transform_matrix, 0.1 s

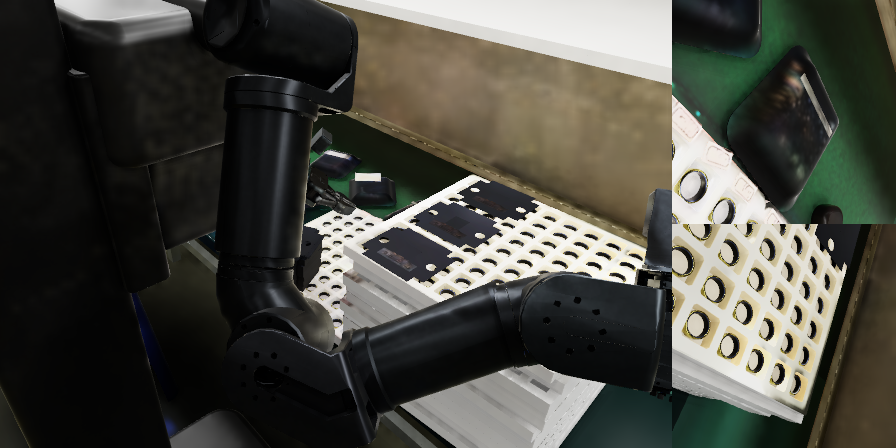R 257 -532 262, 71 41 -57, 49 -87 -2, 107. L 430 134 31, 60 -56 -57, -68 -74 0, 6. Camera -327 -683 707, 56 63 -54, 75 -66 0
right matrix: 0.504 0.485 0.715 0.257 0.265 -0.874 0.406 -0.532 0.822 -0.015 -0.569 0.262; gripper: 0.107
left matrix: 0.420 -0.677 0.604 0.430 -0.387 -0.736 -0.555 0.134 0.821 0.000 -0.571 0.031; gripper: 0.006

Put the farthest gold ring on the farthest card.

left matrix: 0.420 -0.676 0.605 0.431 -0.387 -0.737 -0.554 0.135 0.821 -0.002 -0.572 0.044; gripper: 0.013
